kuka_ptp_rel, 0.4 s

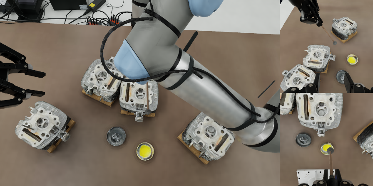R joints 50 -20 88 -144 133 40, 474 -54 370, -35 -7 -93, 1 -100 7, 15. L joints -58 -108 -135 -111 -135 2, 382 196 473, 18 -65 -74, -98 -16 -10, 44. Camera 210 -29 846, 40 -1 -92, 4 -100 3

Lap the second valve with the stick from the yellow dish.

R: PTP_REL {A1 -6.37, A2 -6.98, A3 7.33, A4 6.85, A5 -6.63, A6 -8.03}
R: GRIP(0.0)
L: GRIP(44.0)
